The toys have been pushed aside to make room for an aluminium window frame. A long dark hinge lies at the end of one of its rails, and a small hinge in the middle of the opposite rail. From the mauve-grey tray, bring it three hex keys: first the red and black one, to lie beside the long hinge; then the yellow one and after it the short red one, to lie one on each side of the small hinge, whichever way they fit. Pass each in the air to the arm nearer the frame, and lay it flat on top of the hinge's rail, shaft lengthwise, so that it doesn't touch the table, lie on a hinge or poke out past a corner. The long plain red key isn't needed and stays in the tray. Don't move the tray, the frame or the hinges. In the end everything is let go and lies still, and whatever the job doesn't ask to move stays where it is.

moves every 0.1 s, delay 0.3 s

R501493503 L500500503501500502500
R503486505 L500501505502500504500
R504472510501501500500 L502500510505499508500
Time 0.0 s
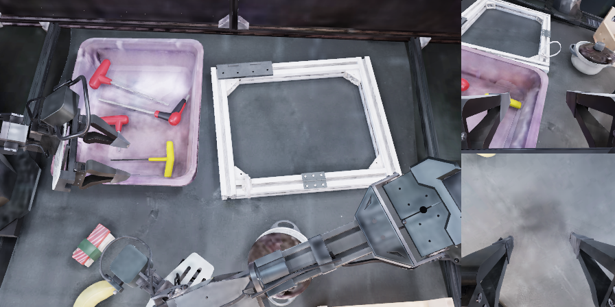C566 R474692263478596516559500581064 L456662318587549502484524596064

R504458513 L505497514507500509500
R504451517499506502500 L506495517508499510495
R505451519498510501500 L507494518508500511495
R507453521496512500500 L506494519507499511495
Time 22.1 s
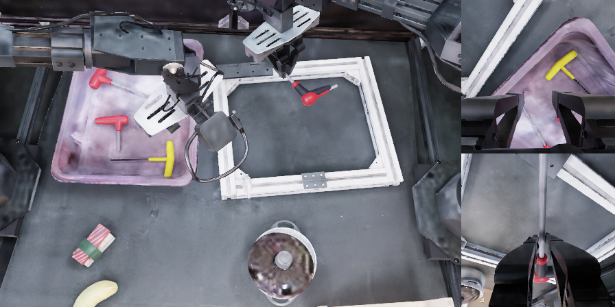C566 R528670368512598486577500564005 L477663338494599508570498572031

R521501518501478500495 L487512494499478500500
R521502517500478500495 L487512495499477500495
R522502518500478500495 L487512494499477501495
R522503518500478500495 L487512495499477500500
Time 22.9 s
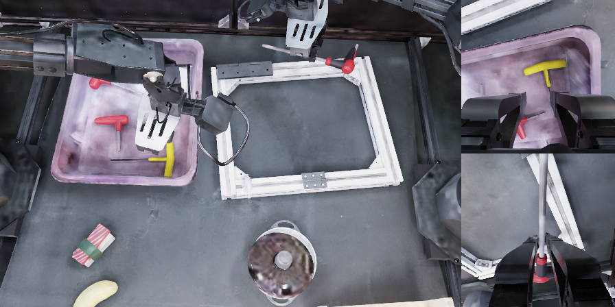C566 R543671378518598494528500596005 L468668334494600503519498598026

R511511509500490500495 L492522496499496501500
R509515508500492500495 L493518498
R508518506500492499495 L494517498
R508516506500494499495 L495515499
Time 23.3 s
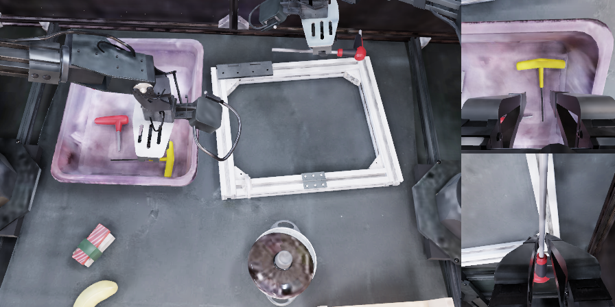C566 R549673383519598499506500600005 L464675333495600501503499600026

R506515504499495499495 L495514499
R505514502499497499495 L496511499
R504515501 L496510499500499503500
R504516501 L496510499500499503500
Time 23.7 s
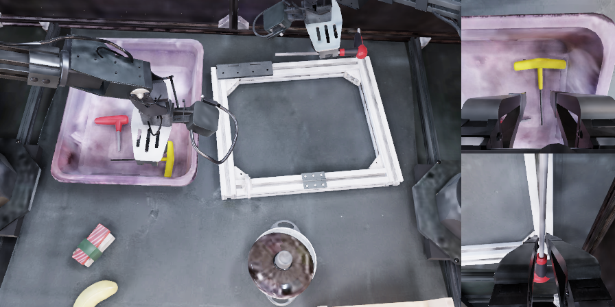C566 R551677385518598502497498600005 L464678332496600501503499600026

R504517500 L496510499500500503500
R504517500 L497508499
R504514501 L498505499
R503510500 L499503499
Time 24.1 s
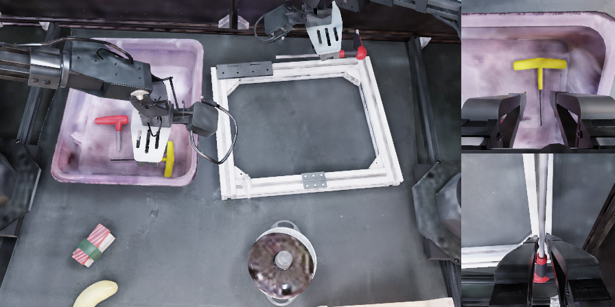C566 R552679385518598503495498600005 L463679332495600501502499600026

R503508500
R503508500
R503509499
R503508499
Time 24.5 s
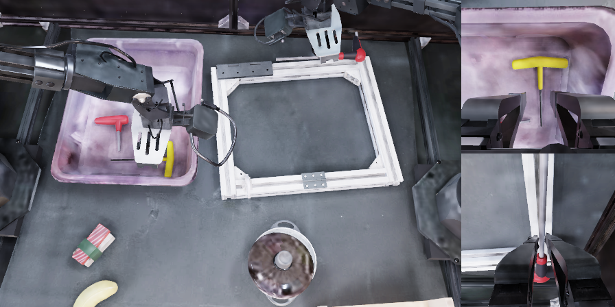C566 R552681386518598503494498600005 L462681332493600501502499600026

R503506500
R502503500
R501503499
R500500500
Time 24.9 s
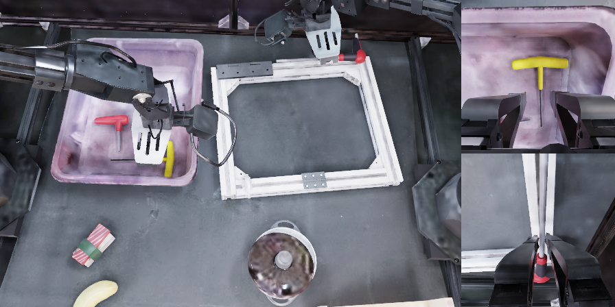C566 R552682385519598502495499600005 L462681332493600501502499600026

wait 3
R500505498500499500495 L501509500
R502509497 L500517499
R502509496499499500495 L500519499
R501507497 L500517499
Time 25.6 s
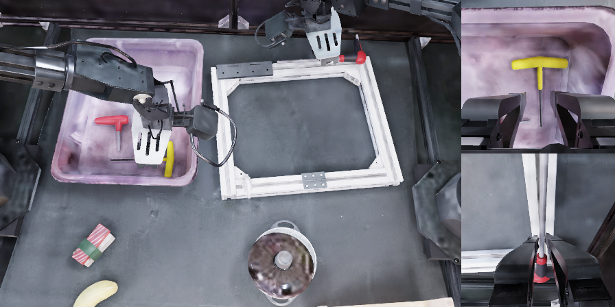C566 R553683385519598502495499600005 L463681332493600501502499600026

R500505498 L500515500
R500505499 L500514500
R499503499 L499512500
R499502499 L499508500
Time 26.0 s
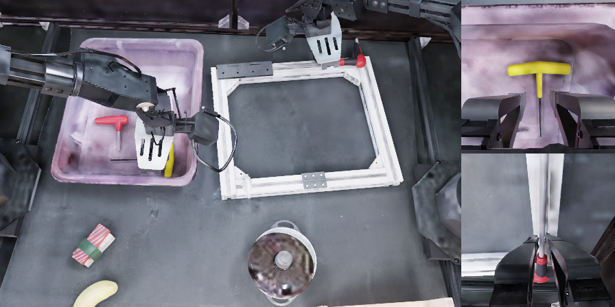C566 R553685385519598501494500600005 L463687332494600501502499600026

L499507500
R500502499 L498508500
L499509500
R499501499 L500508500
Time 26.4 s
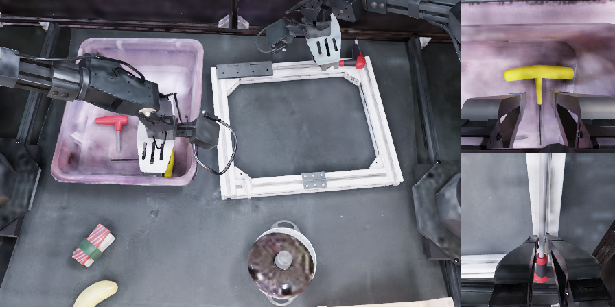C566 R553686385519598501493500600005 L463690332494600501502499600026

R499501498 L499506500
L499503500
L498501500
hold
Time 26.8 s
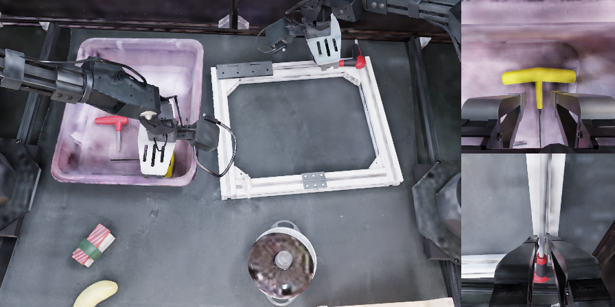C566 R553686385519598501493500600005 L463693332494600501502499600026

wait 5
R500500500500500500517 L500501500499499500473
R500501500500500500517 L500501500500500500473
R501500500501500500513 L501500500500500500486
L500500500500500500493
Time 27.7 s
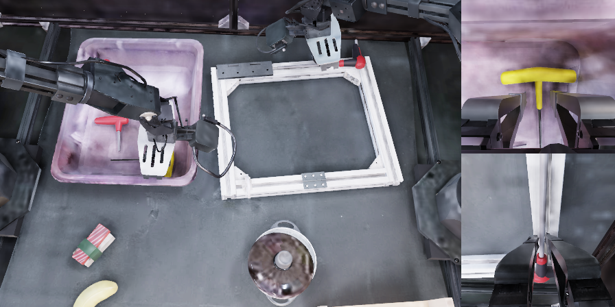C566 R553686384519598501494500600006 L463693332493600501502499600020

L500499501500500500493
L500500500500499500493
hold
R500488500 L500489500
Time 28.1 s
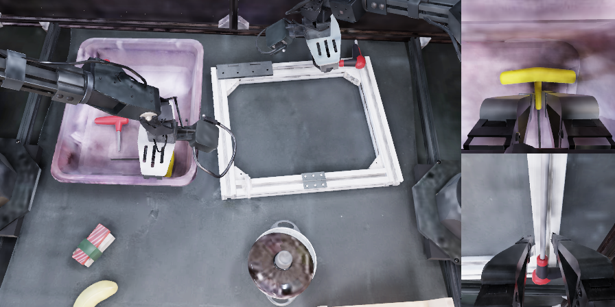C566 R553687384519598501494500600020 L463693332493600501502499600007

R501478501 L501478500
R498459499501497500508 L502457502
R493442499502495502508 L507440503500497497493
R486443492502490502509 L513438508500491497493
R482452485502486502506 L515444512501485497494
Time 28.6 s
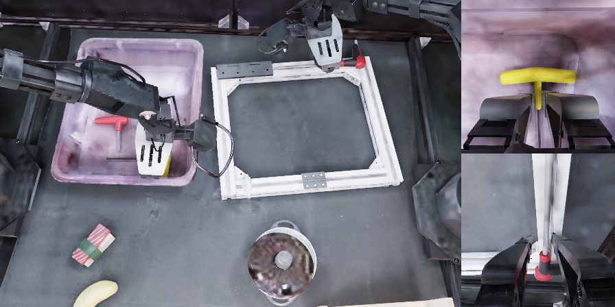C566 R554684383521598499494502600021 L461691332490600501502499600007

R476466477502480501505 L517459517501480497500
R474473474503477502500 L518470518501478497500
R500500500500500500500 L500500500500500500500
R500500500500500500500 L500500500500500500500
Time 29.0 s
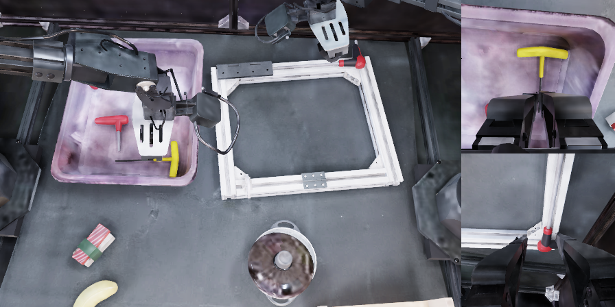C566 R551670380520598501482503598031 L463674333490600500490499600000

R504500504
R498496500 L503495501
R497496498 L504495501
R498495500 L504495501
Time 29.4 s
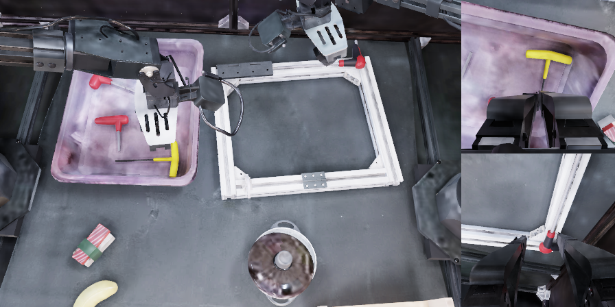C566 R548668377520598503474503597033 L464671335490600499481499598000

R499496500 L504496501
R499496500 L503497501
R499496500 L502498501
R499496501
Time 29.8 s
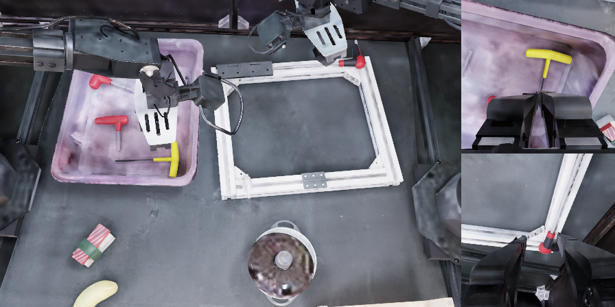C566 R548668376520598503473503596033 L465671335490600499480499598000

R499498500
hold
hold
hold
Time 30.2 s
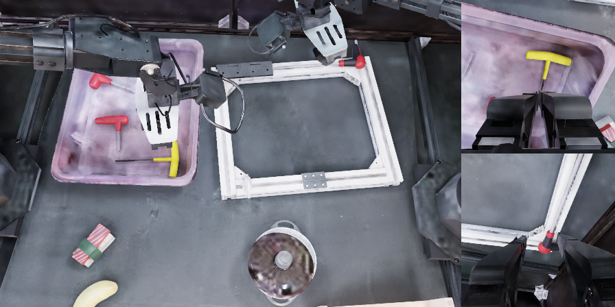C566 R548667376520598504472502596033 L465670335491600499480499598000

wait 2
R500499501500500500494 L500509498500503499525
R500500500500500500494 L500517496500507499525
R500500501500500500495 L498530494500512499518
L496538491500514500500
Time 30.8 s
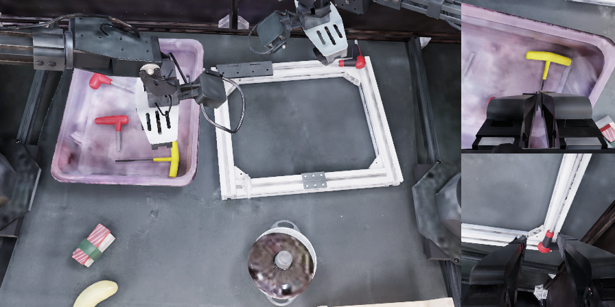C566 R547667376520598504472502596032 L466670335492600499480499598003

L495533491500511501500
L494529493500508502500
L494527495499506502500
L493526496499505502500
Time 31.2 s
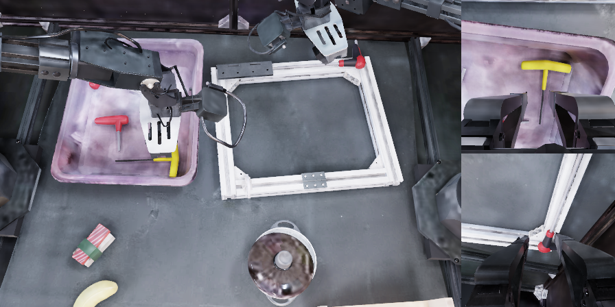C566 R548667376520598504472502596027 L467677334496600501491499600024

L493522495499504502500
L493519496500503502500
L493518497500502502500
L493517496500502503500
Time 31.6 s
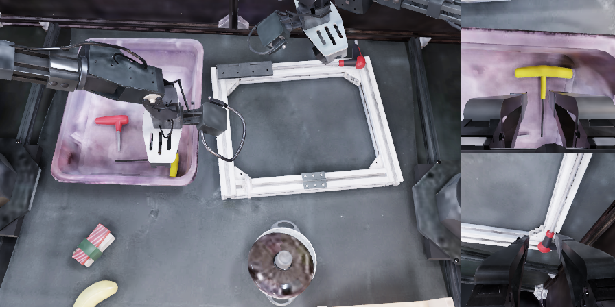C566 R548667376520598504472502596027 L467684333496600501497499600024

L493516496499502503500
L493513496499502503500
L493513497499501503500
L492513497
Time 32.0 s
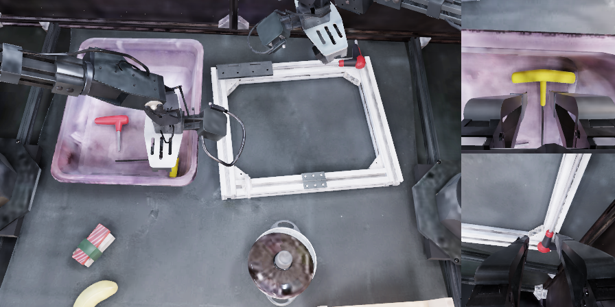C566 R547667376520598504472502596027 L467688333497600501498499600024

L492511497
L493508497
L492507497
L493507497
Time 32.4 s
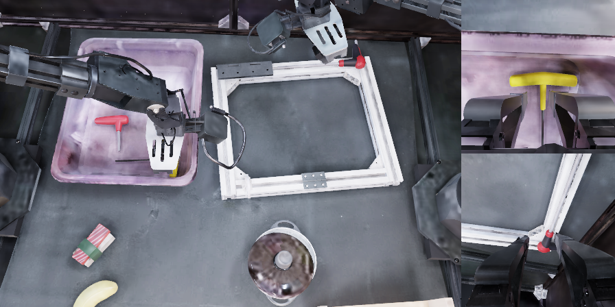C566 R547667376520598504472502596027 L467690333496600501498499600024

L492507497
L492506497
L494506497
L496504498
L498502499
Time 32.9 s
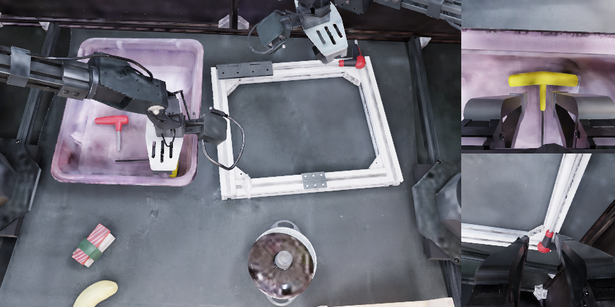C566 R547667376520598504472502596027 L467691333495600501498499600024

hold
hold
hold
hold
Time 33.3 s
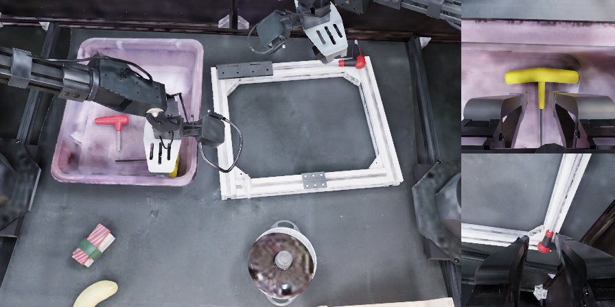C566 R547667376520598504472502596027 L465693333494600501499499600024

L500498500
L499497500
L499497499
L500499500
hold
L500501500
L501501500501500499495
L500502500500500499495
L500502501500500500495
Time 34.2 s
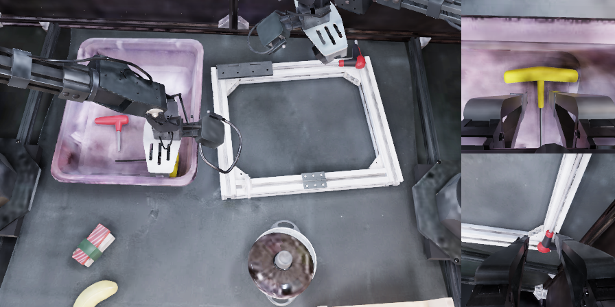C566 R547667376520598504472502596027 L465693332494600500499500600024

L500503501
L500502501500500500481
L501501501500500500481
L500500501500500499493
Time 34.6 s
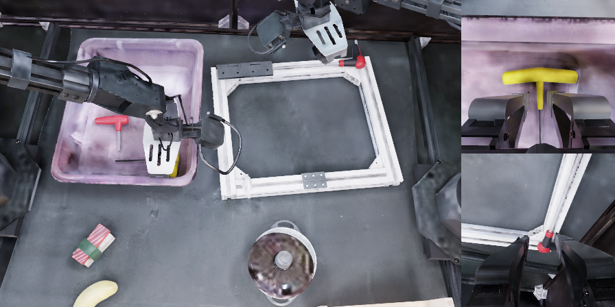C566 R547667376520598504472502596027 L465693332494600500499500600018

L501500501501500500493
L500500500500500500493
L500500500
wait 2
R497499496500497500500 L500489500
R494497491500494500500 L500478500
R490497486500490500500 L503465501
R488496482500488500500 L509453503501498496493
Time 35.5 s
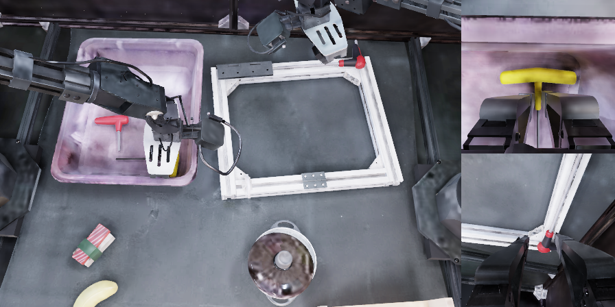C566 R547667376520598504471502596027 L465694332494600500500500600007

R488495481501487501500 L510451503501498496493
R488495479501486500500 L512451507501492496493
R487495477501485500500 L514450510501486497493
R491497480500488500500 L513461511501488497493
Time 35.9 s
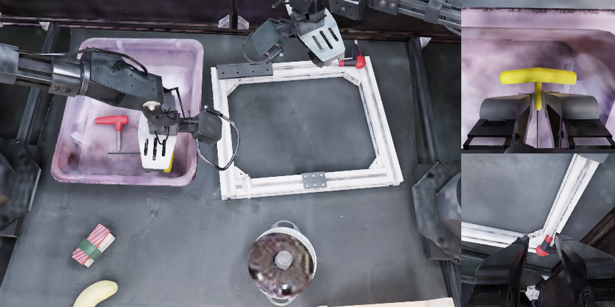C566 R544666373519598506461502592027 L463685332491600500499500600007

R489496480500487500500 L514469515501484496493
R488496478500485500500 L516476517501480496493
R485495474500482500500 L518481520501476496493
R485495472500481499500 L518488520501476498493
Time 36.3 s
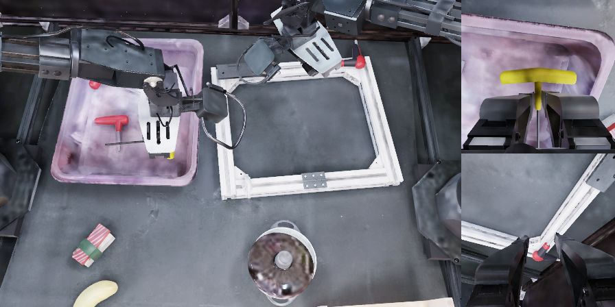C566 R539665367517598510447501585027 L466673333491600499487499599007

R485496472500482499500 L517493520501476499493
R485495473500482500500 L517494520501476498493
R485494473500482500500 L517494521501476498493
R484495473501482500500 L518494521500476498493
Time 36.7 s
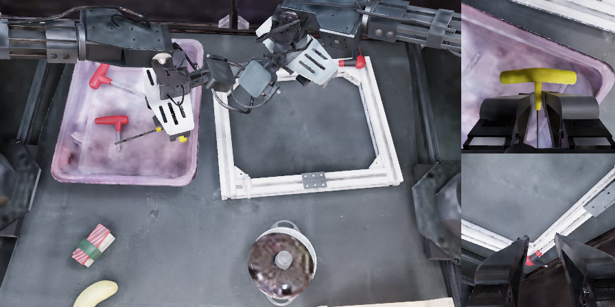C566 R533663360515598513431501572027 L470669338492600498462499592007

R484495473501482500504 L517494521500476498493
R483494473501481501500 L517494521501476498493
R483493474500481501500 L517493521501476498493
R483492474500482501500 L517493521501476498493
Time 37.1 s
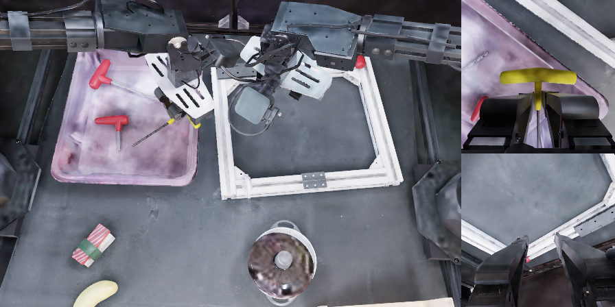C566 R527662352513598516417501556028 L475669343493600496437499578007

R481492474500482501500 L517493522501476498493
R480492474500482501500 L516493522501476498493
R477494477501482501500 L516493522501476498493
R475497480501482500500 L516493521501476498493
